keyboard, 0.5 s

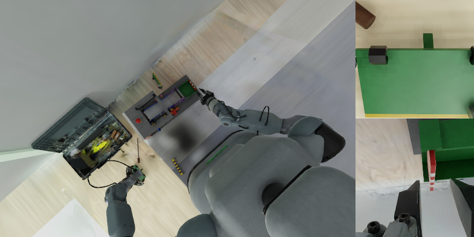R 131 1169 246, -46 64 61, -80 -1 -60, 25. L -248 1250 -274, 20 96 17, 66 0 -75, 101. Camera 1283, 0 100 6, 100 0 0

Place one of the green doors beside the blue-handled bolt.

L> d1 f2 x4
